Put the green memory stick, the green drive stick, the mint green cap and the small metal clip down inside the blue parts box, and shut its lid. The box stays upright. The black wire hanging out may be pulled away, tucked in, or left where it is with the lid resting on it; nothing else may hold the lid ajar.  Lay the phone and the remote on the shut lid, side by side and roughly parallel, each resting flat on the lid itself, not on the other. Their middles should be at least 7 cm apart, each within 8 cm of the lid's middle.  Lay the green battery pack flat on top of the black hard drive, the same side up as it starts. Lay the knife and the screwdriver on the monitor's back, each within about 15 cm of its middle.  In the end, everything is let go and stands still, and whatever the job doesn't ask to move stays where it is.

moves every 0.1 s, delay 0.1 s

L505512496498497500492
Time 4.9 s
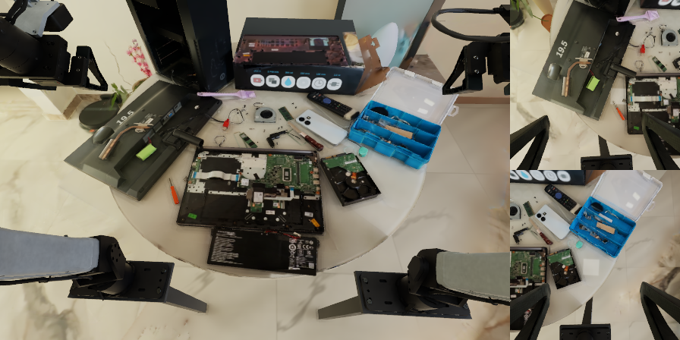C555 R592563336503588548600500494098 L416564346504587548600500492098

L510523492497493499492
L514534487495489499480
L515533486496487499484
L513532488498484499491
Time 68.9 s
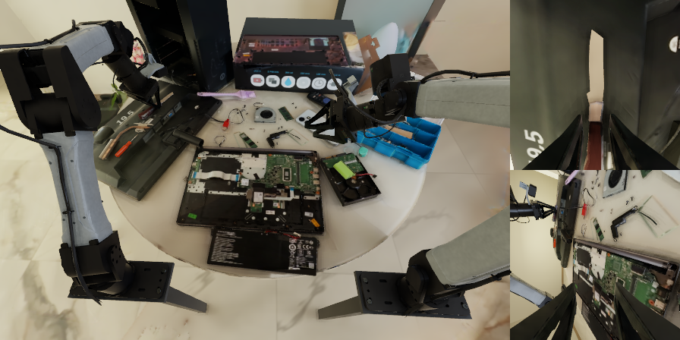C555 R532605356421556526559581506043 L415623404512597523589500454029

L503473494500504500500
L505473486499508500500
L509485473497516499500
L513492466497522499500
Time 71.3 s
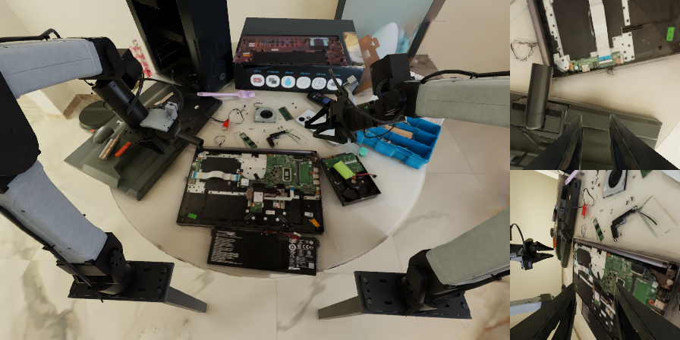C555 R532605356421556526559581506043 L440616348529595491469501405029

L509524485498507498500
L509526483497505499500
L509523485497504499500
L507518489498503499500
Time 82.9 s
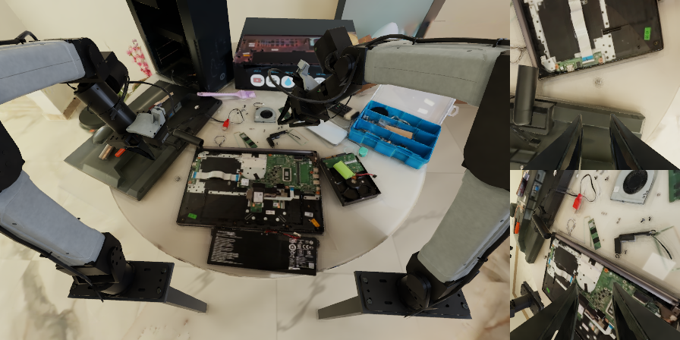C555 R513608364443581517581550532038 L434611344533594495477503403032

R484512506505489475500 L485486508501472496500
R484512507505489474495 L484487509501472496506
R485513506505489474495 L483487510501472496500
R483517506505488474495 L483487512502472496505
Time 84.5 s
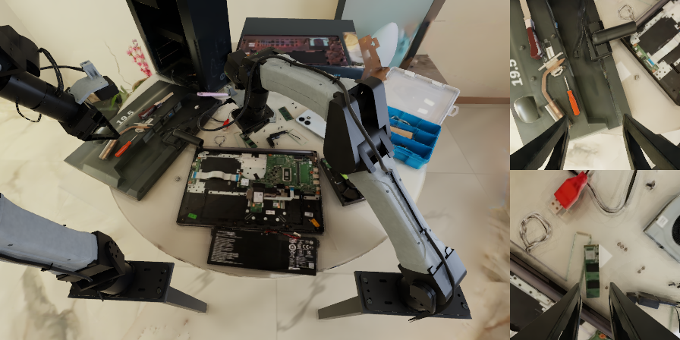C555 R492629375485597517582502558032 L410596351529590533575500434059

L473482518505470499500
L472483517505470500506
L472484516505472501500
L476487515505477502500
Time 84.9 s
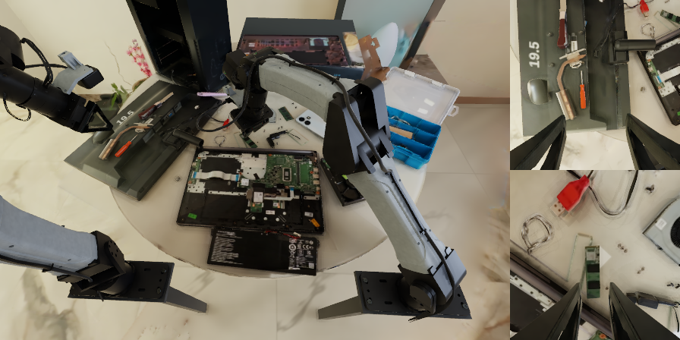C555 R491629375486597518581501559032 L405593354522589540590497456066

R501502499 L478487514505480502500
R501502499 L480488513505482502500
R501502499 L480488513505483503500
R501502499 L480488513505484503500
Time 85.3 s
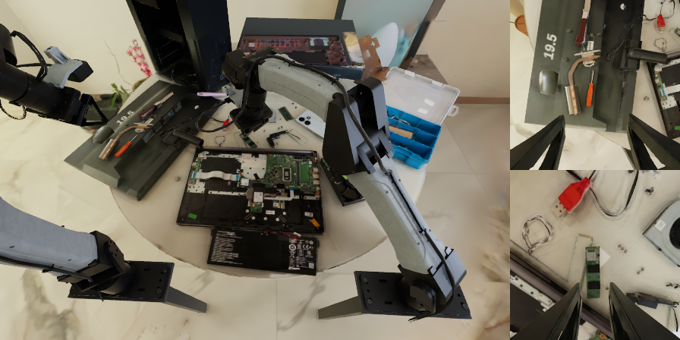C555 R491629376486597519581500559032 L402591355517589543595496470066

R501502499 L482489512505488503500
R501502499 L482488512506488504505
R501502499 L482489512505488504505
R501502499 L484490512505489504500
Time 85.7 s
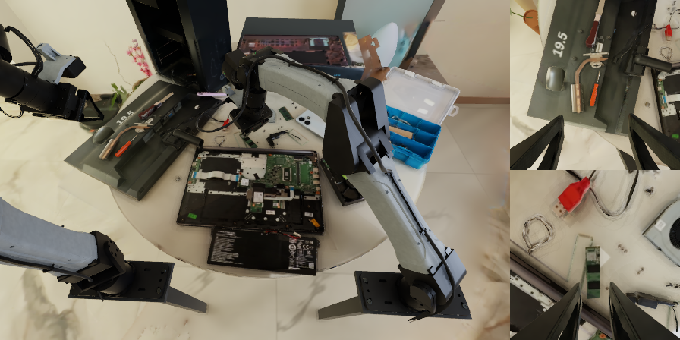C555 R491629376486597519581500559032 L399590356514589544598495479070

R501502499 L486491511505492504500
R501502499 L487493510505494504500
R501502499 L488493510505495504500
R501502499 L489493510505496504500
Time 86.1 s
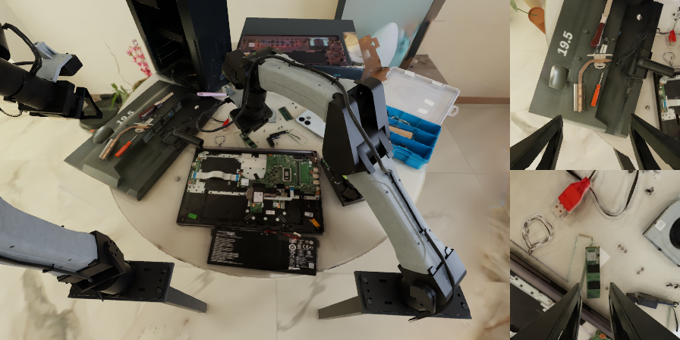C555 R491629376486597519581500559032 L399590356512589545598495483070

R501502499 L489493510505496504500
R501502499 L490494509505497504500
R501502499 L493495507504498503500
L496497504502499502500
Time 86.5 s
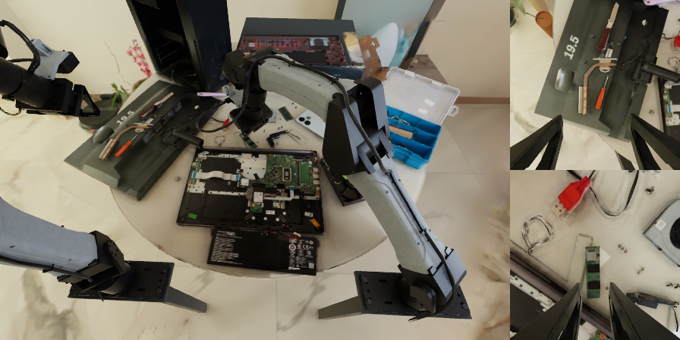C555 R491629375486597518581500559031 L396588359508587548599499486070

L499498501
hold
hold
hold
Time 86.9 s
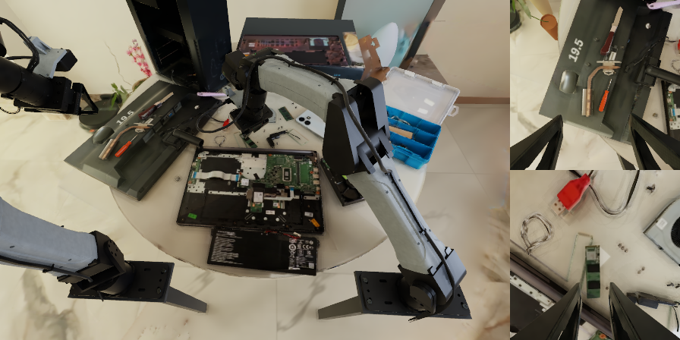C555 R492629375487597518581500559031 L396588359507587549599500486070

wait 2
R499503500
R499506500499500499500
R498508500498499499500
R497508501
R496503502
R495498503501499501500
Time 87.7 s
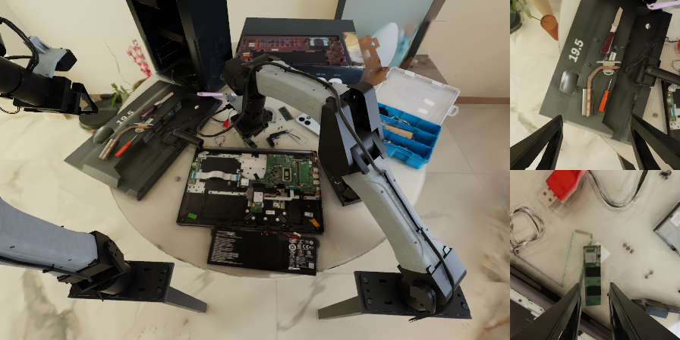C555 R492635375489598515581500559031 L396588359507587549599500486070

R495497503
R495500503
R495501502
R496504501
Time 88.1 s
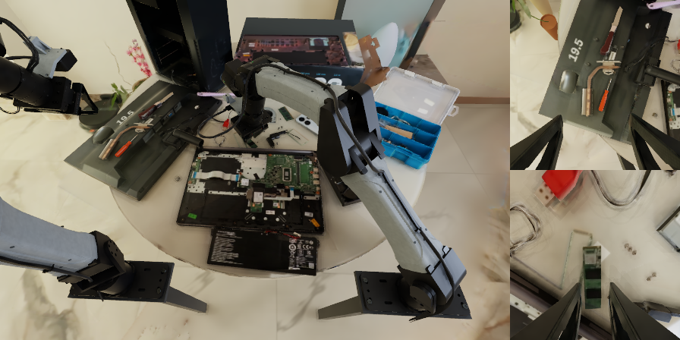C555 R492635375489598515581500559031 L396588359507587549599500486070

R496505502
R495504502
R495503503
R500500500500500500500
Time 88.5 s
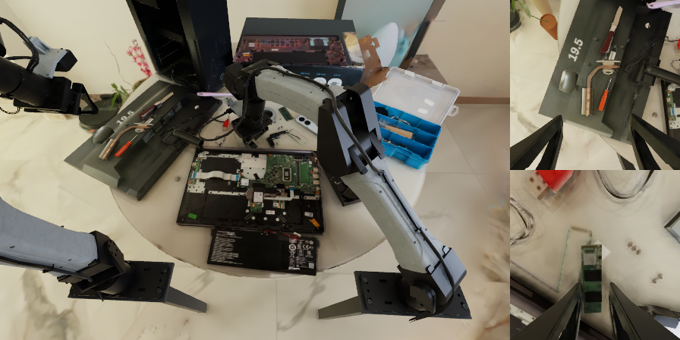C555 R492637374490598514581500559031 L396588359507587549599500486070

hold
hold
hold
R499499501500500500468
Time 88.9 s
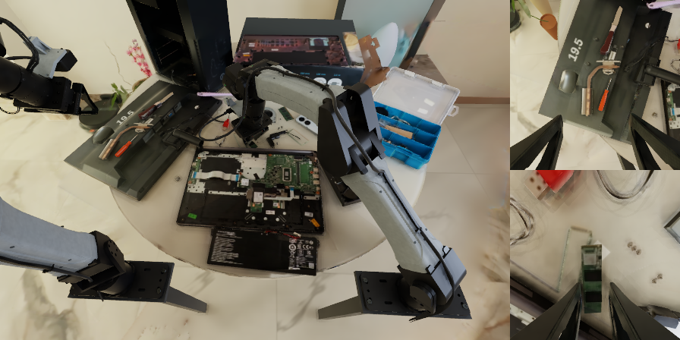C555 R492637374490598514581500559031 L396588359507587549599500486070

R499499501500500500468
R499499501501500500482
R499499501501500500482
R497498504501500500482
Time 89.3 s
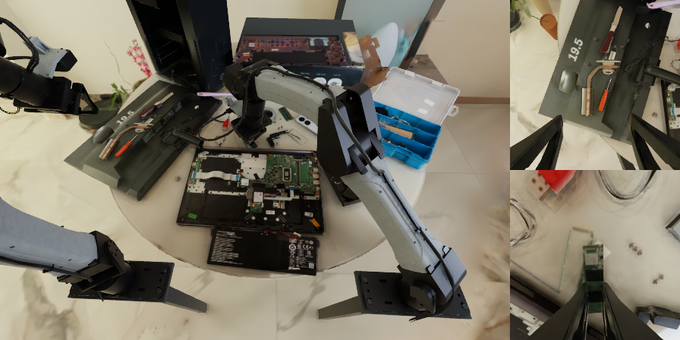C555 R492637374489598514581500559018 L396588359507587549599500486070

R495497506
R496492506
R499488502
R501474499502500502490
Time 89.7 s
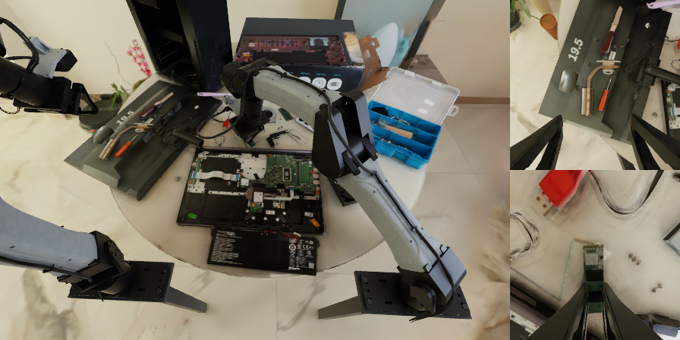C555 R490637376489598514581500559018 L396588359507587549599500486070

R501461500506500505490
R500451500508500506490
R497436503510500508490
R493437509511500509490
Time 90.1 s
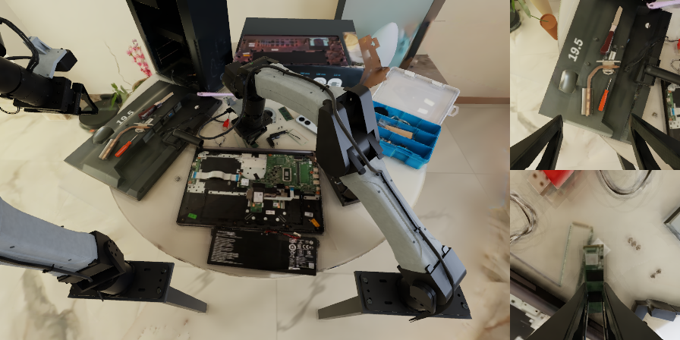C555 R492633374489598514581500559018 L396588359507587549599500486070

R494448508509500507490
R496461506507500505490
R497468504505500504490
R498473503504500503490
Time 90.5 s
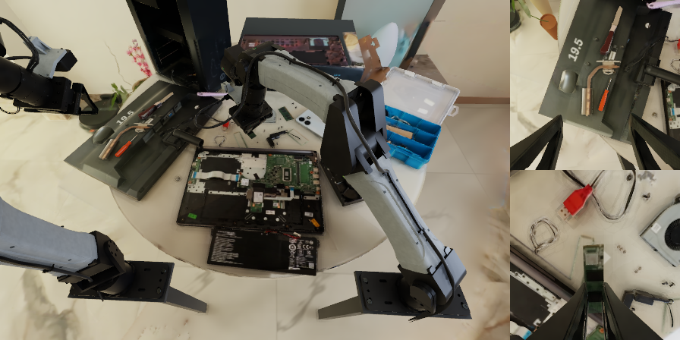C555 R491626376486597518581500559018 L396588359507587549599500486070

R498473503505500504490
R498477503504500503490
R498480502504500503490
R498478503504500503490
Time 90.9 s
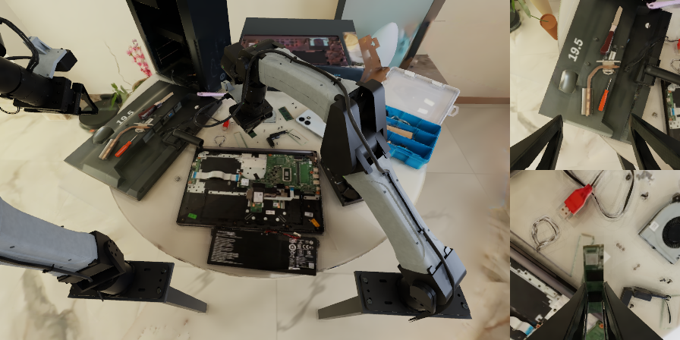C555 R491625375486597518581500559018 L396588359507587549599500486070

R498480503504500503490
R498484503503500503490
R498491502
R499498502
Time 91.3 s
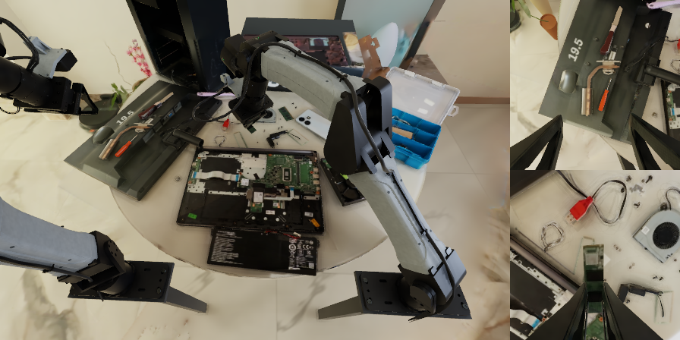C555 R491619376484596521581501559018 L396588359507587549599500486070

R499502501
R499502501
R499502501
R499502501
R499502500
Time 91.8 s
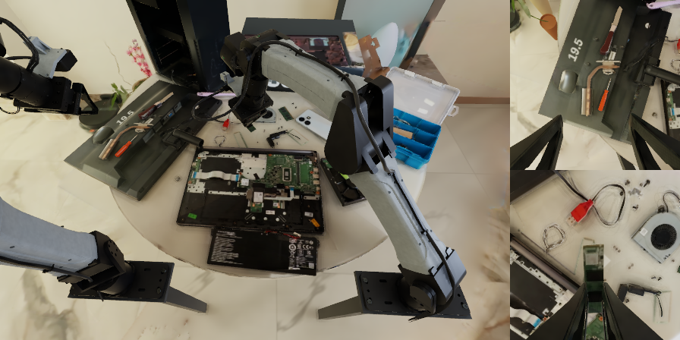C555 R490619376483596522581501559018 L396588359507587549599499486070

R499502500
R500503500
R500503500
R500503500
R500503500
R500503500
R501505499
R501505499
R501506499
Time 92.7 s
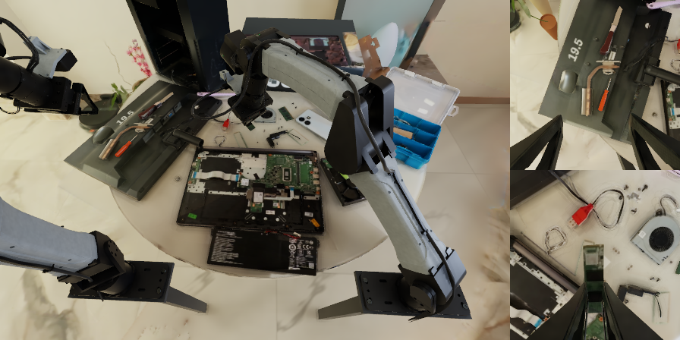C555 R490618376482596523580501559018 L396588359507587549599499486070

R501505499
R513498499499499498490
R525491499
R537486498499498498490
R544473502501498500490
R544462506503497502490
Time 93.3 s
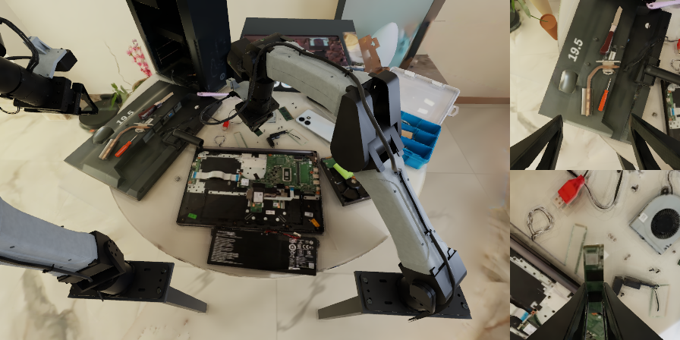C555 R500621374488598517580500560018 L396588359507587549599499486070

R529465506504497503490
R529476502502496502490
R534487497500495500490
R541490495498495499490
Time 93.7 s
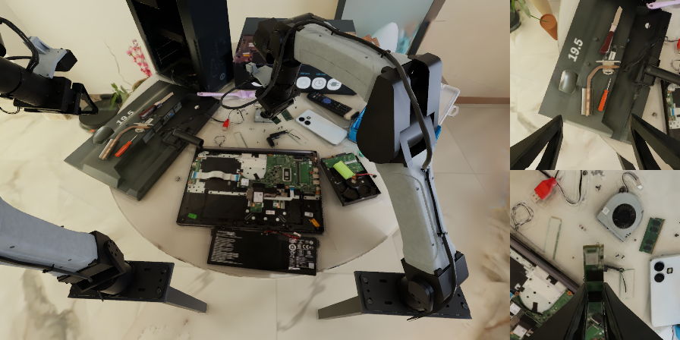C555 R511615376487598518578499562018 L396588359507587549599499486070

R533486498500496500490
R534483501502496501490
R536486498501495500490
R541488496500495500490
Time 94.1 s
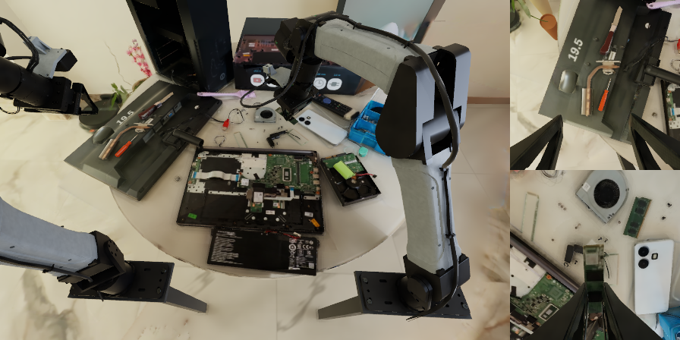C555 R523615376489598515577499564018 L396588359507587549599499486070

R532488498500496501490
R534488498500496500490
R535489497500495500490
R541490494499495499490
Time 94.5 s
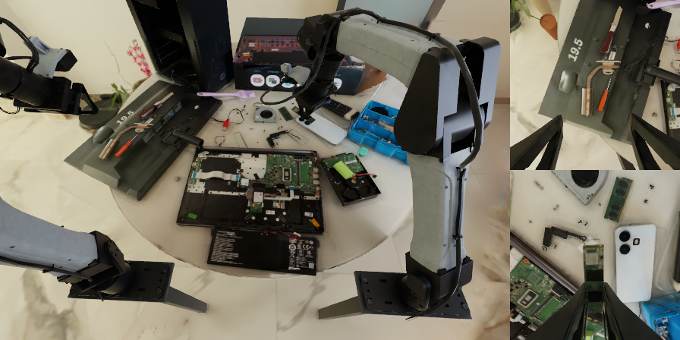C555 R535614377490598514575499566018 L396588359507587549599499486070

R534489494500496500490
R535488495500496500490
R535489494499495500490
R540490494498495499490
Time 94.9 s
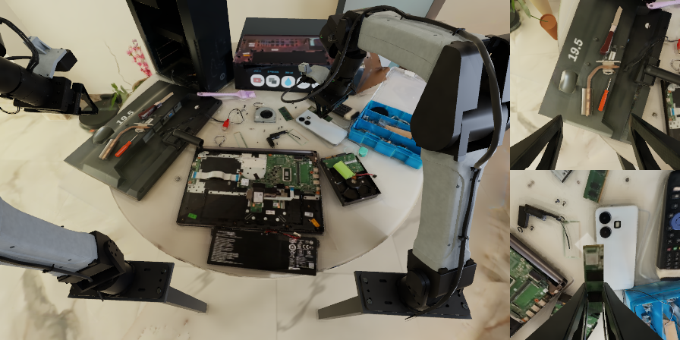C555 R547614378491599513574498568018 L396588359507587549599499486070

R533491492498496500490
R535491490498496499490
R536491489497495499490
R541490489497494499490
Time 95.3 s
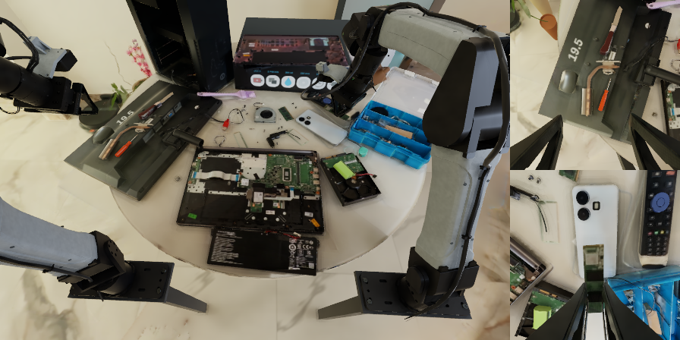C555 R559614379492599512572497569018 L396588359507587549599499486070

R533490490498495499490
R534489491498495499490
R534489492498495499490
R539489492497495499490
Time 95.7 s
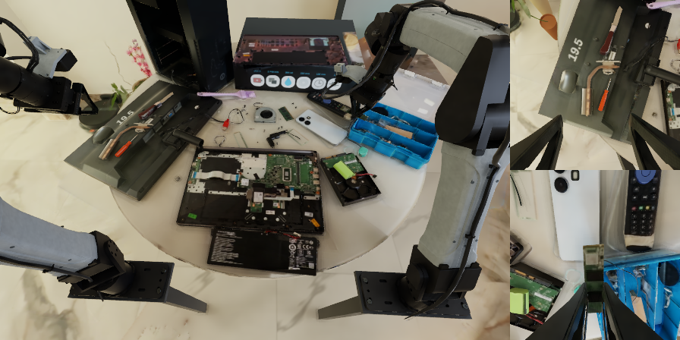C555 R571614378494599509570498572018 L396588359507587549599499486070

R532489494498496499490
R535493493497496499490
R535499492495495498490
R540501492494495498490
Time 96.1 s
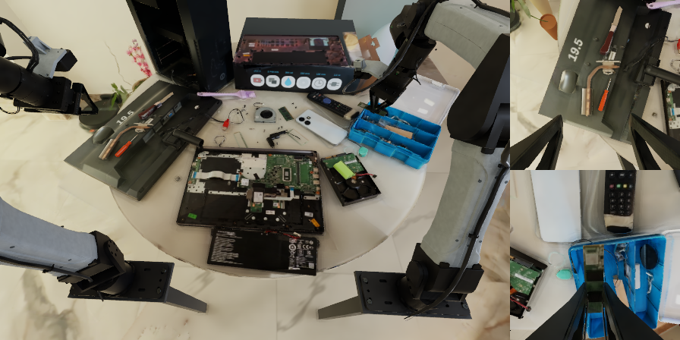C555 R583610378495599510568496573018 L396588359507587549599499486070

R533503492494496498490
R535504491494496498490
R536503490494495498490
R541503492494495498490
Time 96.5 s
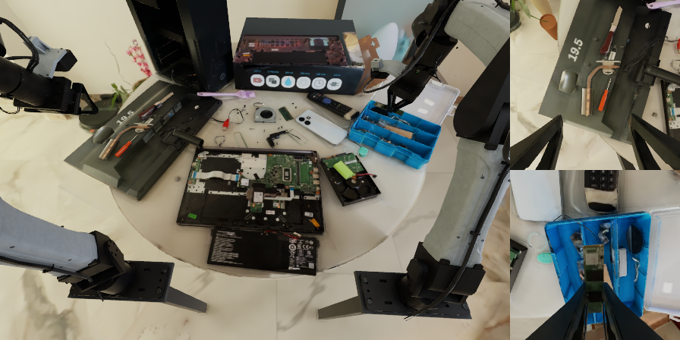C555 R595611379497600509566495575018 L396588359507587549599499486070

R532503491494496498490
R533505490494496498490
R533505489494495498490
R526504491495496498490
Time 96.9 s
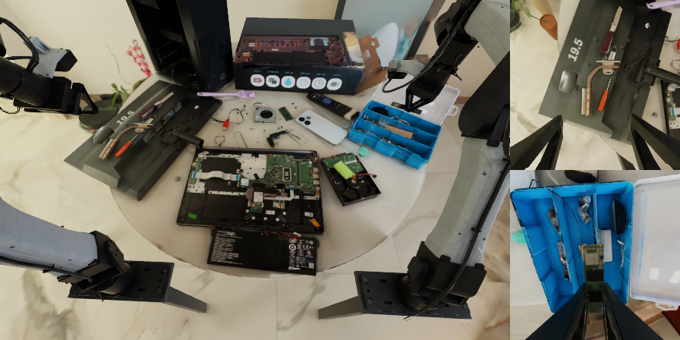C555 R607611379499600508564494577018 L396588359507587549599499486070

R531506491496496498490
R536507490496497497490
R536512492496496498490
R535518492495497498490
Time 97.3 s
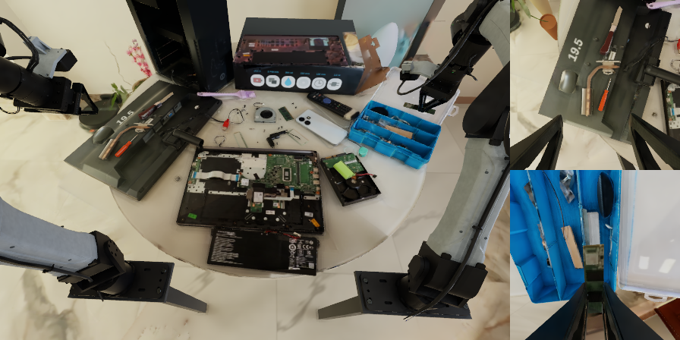C555 R618612379503600508562492578018 L396588359507587549599499486070

R521526492493497500490
R508531493492497501490
R501531495494498502490
R499528496495499502490
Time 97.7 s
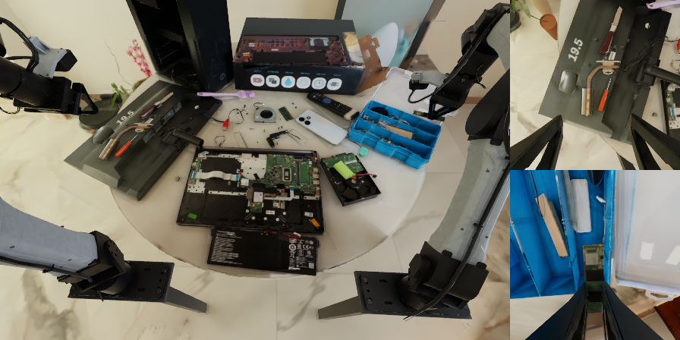C555 R624619377503600504561495579018 L396588359507587549599499486070

R498523495496499502490
R498521496496500501490
R498520494496500501490
R498520494496500501490
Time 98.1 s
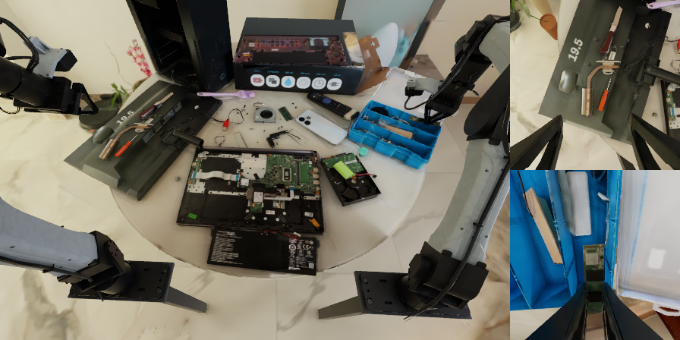C555 R624624378503600503560496580018 L396588359507587549599499486070

R498519493496500502490
R498515494496500501490
R498515494496500501490
R497516493496500502490
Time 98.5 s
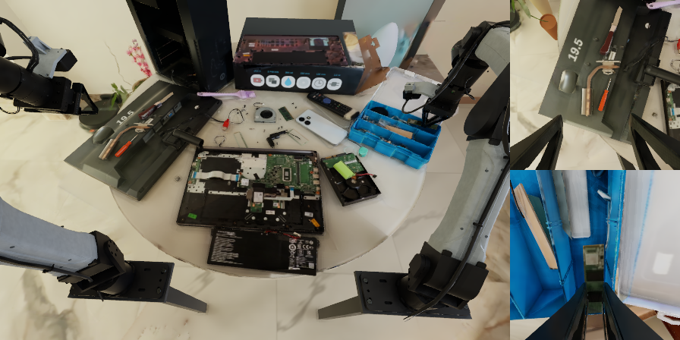C555 R624626378503600504560495580018 L396588359507587549599499486070

R497519492496500502490
R497517491496500502490
R496513492496500502490
R497508494496500501490
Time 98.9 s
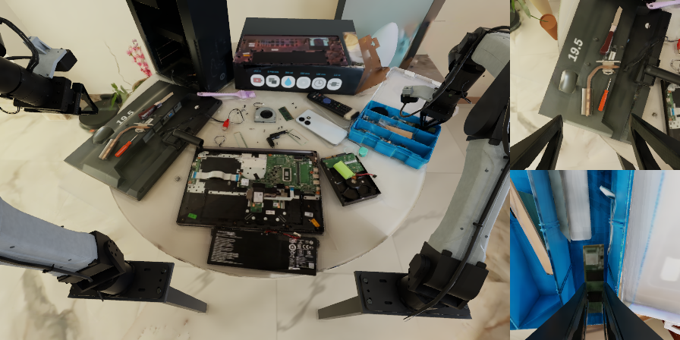C555 R624629377502600503560496580018 L396588359507587549599499486070

R497506494497500501490
R497506493497500502490
R497507493496500502490
R497506493496500502490
R497505494497500501490
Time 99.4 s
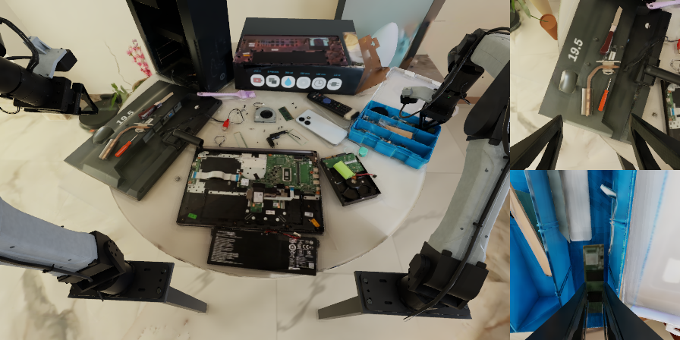C555 R624630377502600502560497580018 L396588359507587549599499486070

R498503495
R498501496
R499500497
R499500497
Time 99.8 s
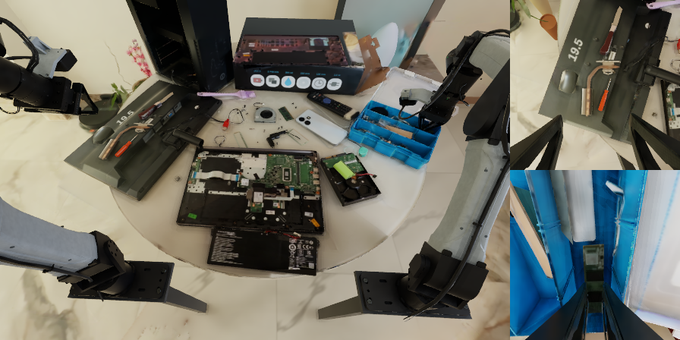C555 R624631376502600501560499580018 L396588359507587549599499486070

R499500497
R499500497
R499499497
R499497498
R499497498
R499497498
R500497499500500500514
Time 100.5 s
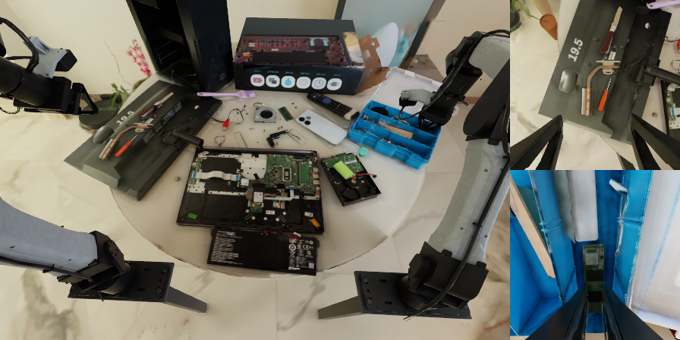C555 R624631376501600500560499580018 L396588359507587549599499486070

R500497499500500500508
R500497500500500500506
R500496501
R501496502
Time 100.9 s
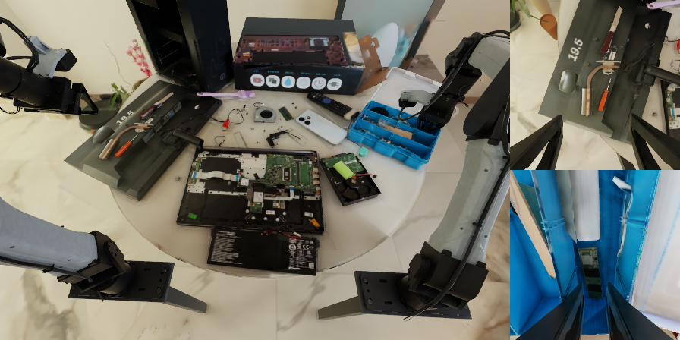C555 R623632375501600499560500580026 L396588359507587549599499486070

R501495502
R501495502
R501486502
R501476502
R500461503504501499500
